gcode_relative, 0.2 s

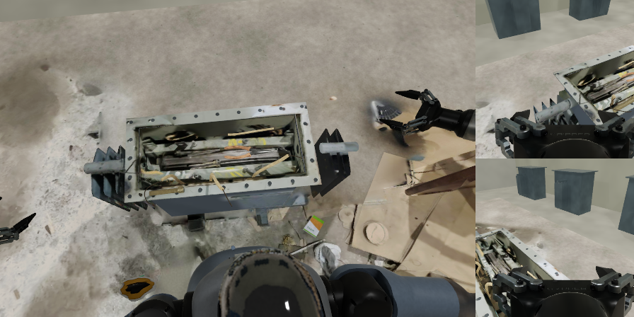R 456 -425 938, 60 69 -41, 75 -66 -2, 103. L 300 569 909, 70 -39 -60, -49 -87 0, 103. Camera 85 34 1658, 34 -4 -94, -12 -99 0

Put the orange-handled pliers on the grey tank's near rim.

T1 G91 G1 X33.7 Y63.8 Z-13.0 A-3.8 B4.2 C6.1 S103.4
